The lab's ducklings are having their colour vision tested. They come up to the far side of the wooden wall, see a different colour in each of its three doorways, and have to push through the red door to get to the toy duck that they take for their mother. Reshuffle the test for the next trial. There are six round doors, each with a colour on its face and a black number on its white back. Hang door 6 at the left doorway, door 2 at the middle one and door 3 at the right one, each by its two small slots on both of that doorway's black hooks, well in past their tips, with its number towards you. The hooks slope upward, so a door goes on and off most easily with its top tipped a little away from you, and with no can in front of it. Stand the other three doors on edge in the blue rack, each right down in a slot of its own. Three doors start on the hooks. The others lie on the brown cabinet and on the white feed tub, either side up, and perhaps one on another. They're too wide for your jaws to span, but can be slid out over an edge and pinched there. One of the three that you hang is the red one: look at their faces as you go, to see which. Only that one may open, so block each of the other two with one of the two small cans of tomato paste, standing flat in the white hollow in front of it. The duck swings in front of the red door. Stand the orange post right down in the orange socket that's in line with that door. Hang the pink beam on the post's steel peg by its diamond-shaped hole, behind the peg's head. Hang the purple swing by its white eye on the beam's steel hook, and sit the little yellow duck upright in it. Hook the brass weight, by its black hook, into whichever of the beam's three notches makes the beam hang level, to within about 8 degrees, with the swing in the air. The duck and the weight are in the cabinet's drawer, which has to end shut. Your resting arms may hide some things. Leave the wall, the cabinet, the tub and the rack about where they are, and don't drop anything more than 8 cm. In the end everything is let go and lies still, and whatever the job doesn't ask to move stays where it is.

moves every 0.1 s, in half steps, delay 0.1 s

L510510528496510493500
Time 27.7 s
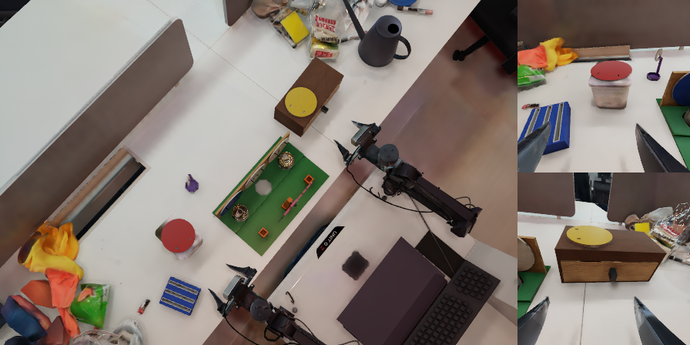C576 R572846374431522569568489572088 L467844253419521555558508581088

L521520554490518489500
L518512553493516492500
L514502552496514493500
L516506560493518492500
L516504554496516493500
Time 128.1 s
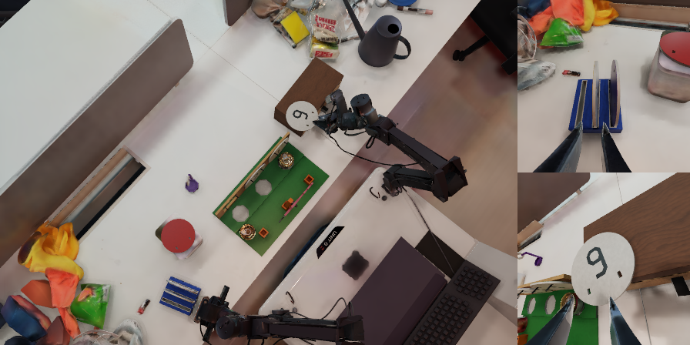C576 R549842382420555526558556559036 L449851232419550531537503593019

R504484499495536535500
R504484501495536535500
R503484501495536534500
R503482503495536534500
R503484503495538535500
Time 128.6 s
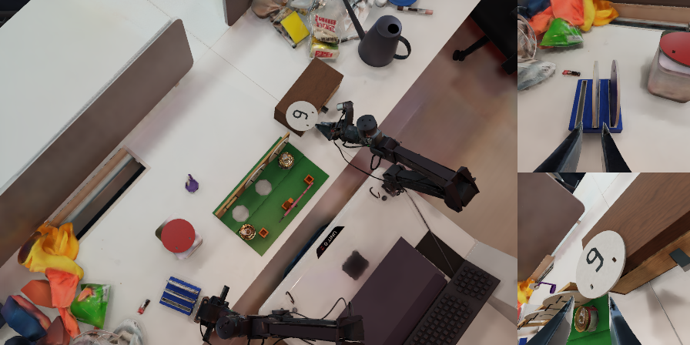C576 R551843379419540544557572539036 L449851232419550531537503593019

R504484505495538535500
R504484507495538535500
R504482507493538536500
R504484507493538536500
R505486509494538538500
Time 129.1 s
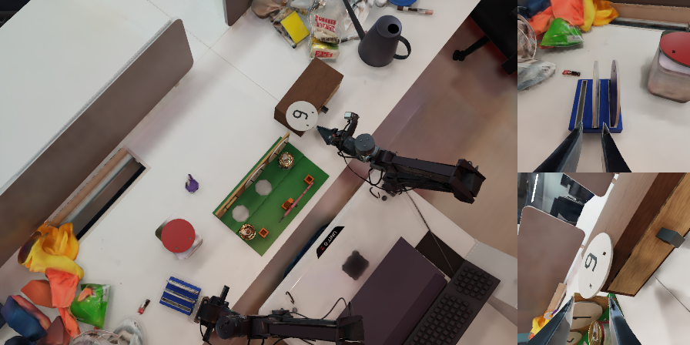C576 R551845377428526564547587517036 L449851232419550531537503593019

R503486509494540538500
R503484509494540538500
R504484511495540540500
R506488511495540540500
R506488511495538540500
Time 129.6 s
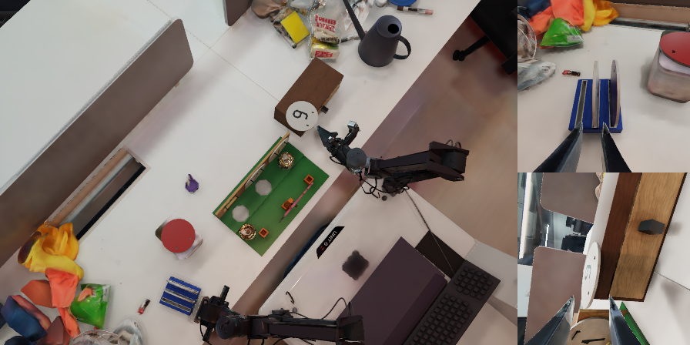C576 R552847377442517580532595503036 L449851232419550531537503593019

R504488511492538539500
R502488512492538539500
R504494511492538539500
R505494509496526527500
R506490504499512515500
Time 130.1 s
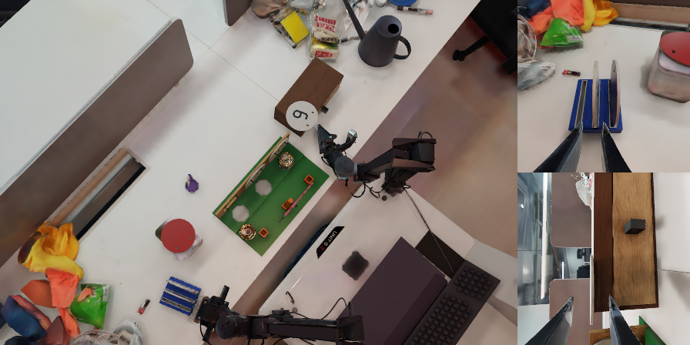C576 R552848379462511592508599492036 L449851232419550531537503593019

R505490502501504508500
R503492503500504506500
R503494501
R503494503
R501494502
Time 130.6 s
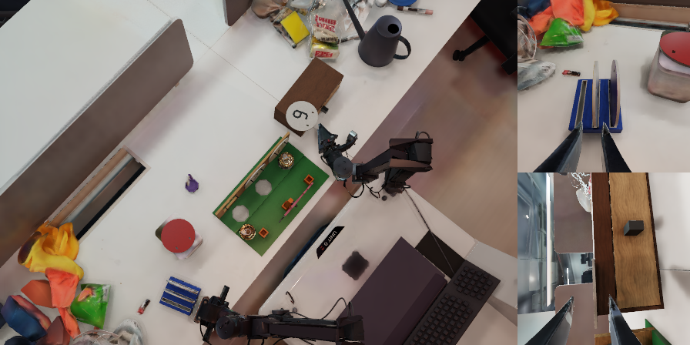C576 R552847379464510593504600491036 L449851232419550531537503593019

R501496502
hold
hold
hold
hold
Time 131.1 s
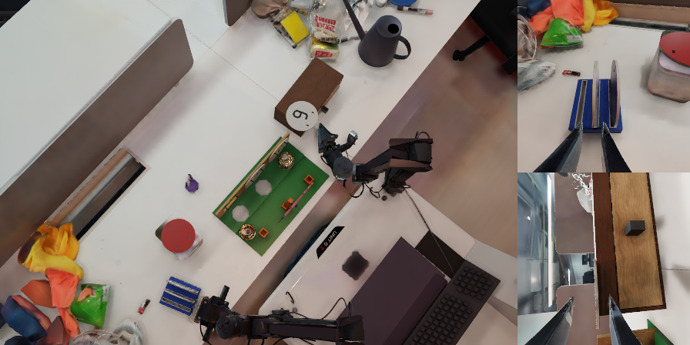C576 R552847379465509593503600491036 L449851232419550531537503593019

R498498511499506498500
R495498523499512498500
R495500529499514498500
R498502526499514498500
R499502517499510498500
R499504515
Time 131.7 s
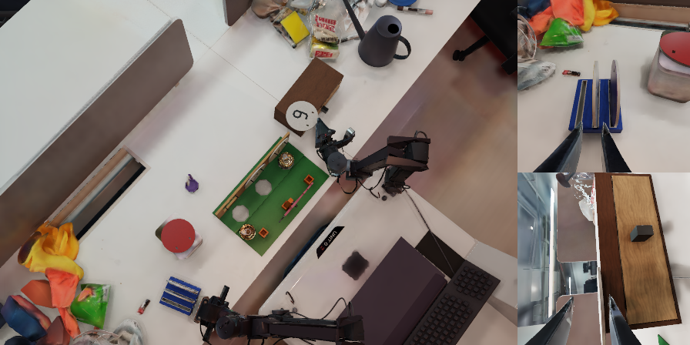C576 R551845384473509596501600491036 L449851232419550531537503593019

R497506516
R494504515
R492502513
R492502509
R494502508
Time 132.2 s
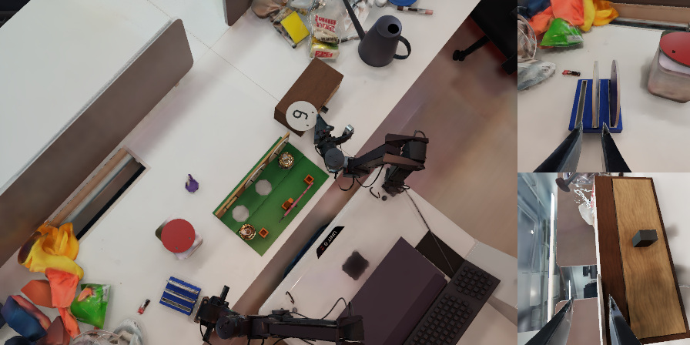C576 R551845387475509596501600491036 L449851232419550531537503593019

R495502510
R494502508
R495502504
hold
hold
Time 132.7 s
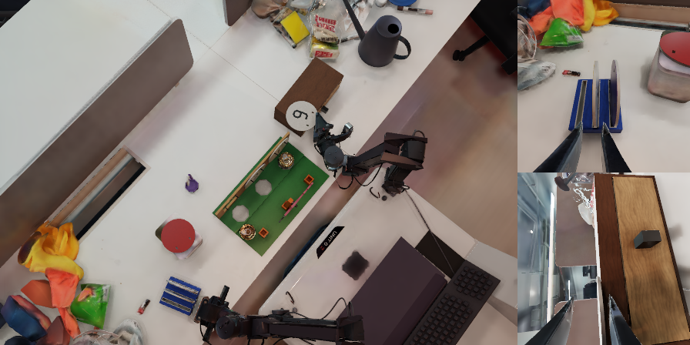C576 R550846389475509596501600491036 L449851232419550531537503593019

R497502499501498497463
R497500499501498497463
R497500499501498497477
hold
hold
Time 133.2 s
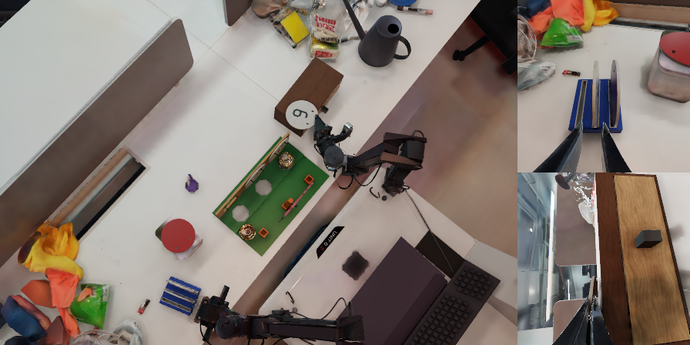C576 R550846389474509596502600491004 L449851232419550531537503593019

hold
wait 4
R502478495 L514500516
R502454489 L529500535503502501500
R493450473505490496497 L537506540502502499500
R484458459509482489496 L540510537501500497500
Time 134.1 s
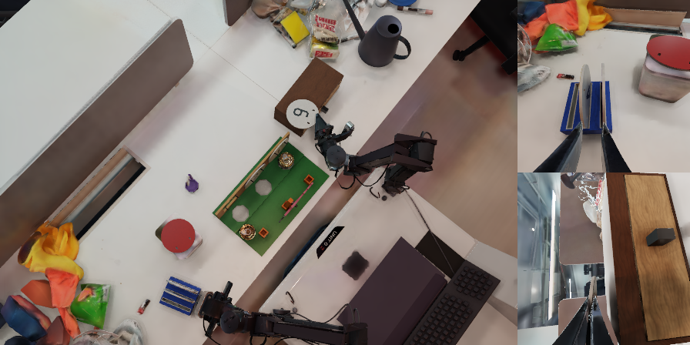C576 R550840387473508596501600492004 L452849237419547533540504592019

R476470453514474485496 L538508538501500497500
R469476453518470483496 L538510538504500499500
R465478453520468483496 L538510536504500499500
R461474452520466485496 L535508535503498501500
R461474452521466487496 L533506535503498501500
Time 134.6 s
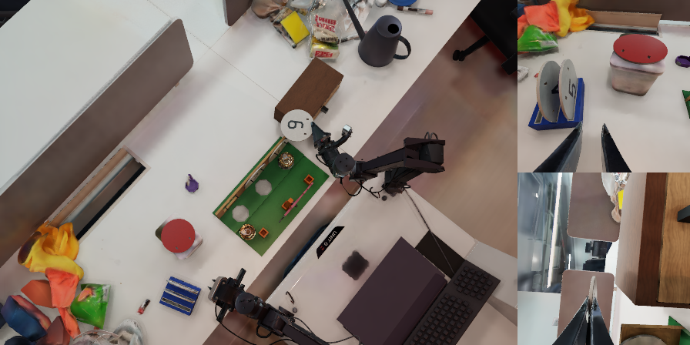C576 R543834377453502588513599505004 L462849249420546539545502589019

R461474452519466487496 L533506535505498502500
R461476452519464487496 L533504535505498502500
R458478451521464487496 L533502535506498504500
R457482449520464485497 L531500534506498506500
R458480451521462487496 L531500534507500508500
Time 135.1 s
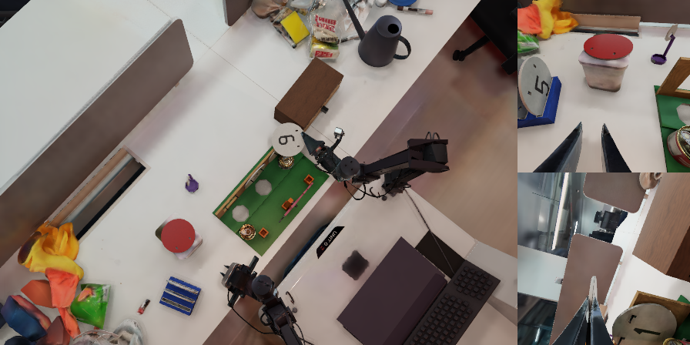C576 R534829366431496572520595524004 L471850260421543544550501587019

R457480453521462487497 L531498536507500508500
R457482453521462487496 L532496538509500508500
R457482453521464487497 L532496538509500508500
R457482453519462487497 L533496535509500508500
R457484453519462487497 L533496535511500509500
